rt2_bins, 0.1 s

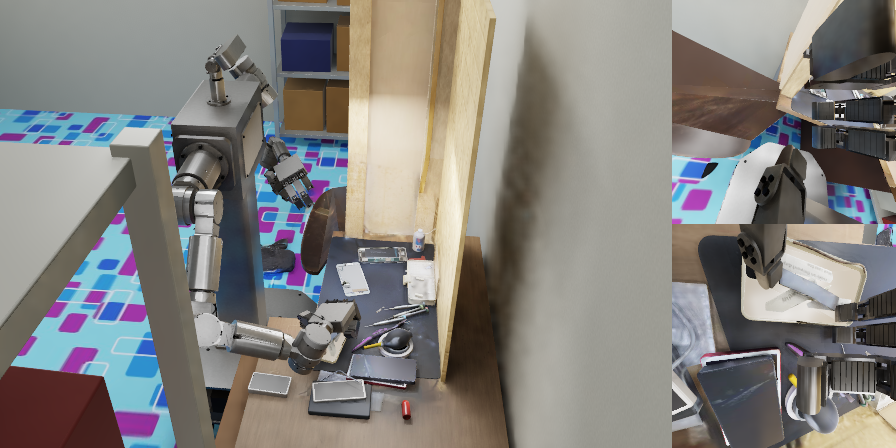R 362 -347 24, 6 1 -100, -68 -73 -4, 82, tips -58 -48 146, -86 -144 146, -59 -160 143, -6 -90 64. L 181 204 111, 22 -2 -98, 71 -68 17, 21, tips -57 92 118, -57 116 114, -34 142 123, -11 105 31. Camera 494 -1623 1291, -8 82 -56, 99 10 0

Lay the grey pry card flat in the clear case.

0 128 128 129 128 128 128 60 128 130 129 127 127 128 127 126 128 128 128 128 128 128 128 128 128 128 211 128 128 128 128 128 128 128 128 128 128 128 128
